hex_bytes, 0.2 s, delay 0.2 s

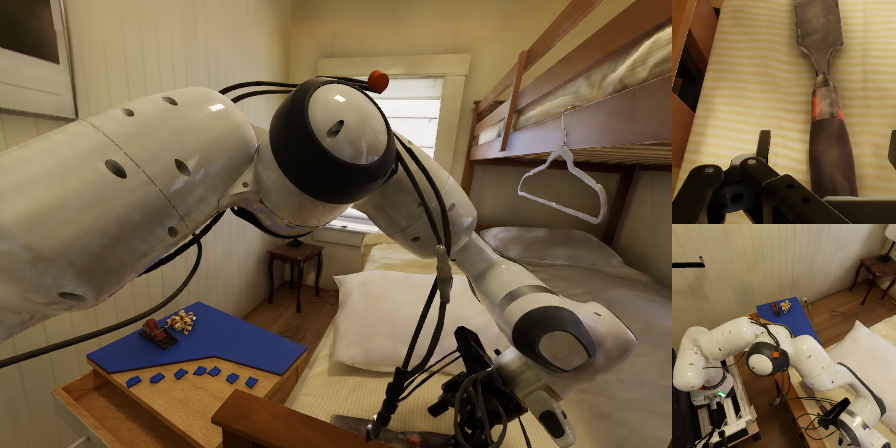R 215 476 392, -60 79 12, 19 -1 98, 78. Camera 538, 2 24 97, 100 -7 0

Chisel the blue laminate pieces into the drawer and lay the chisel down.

7F67FF80C7FD7EE8061F6
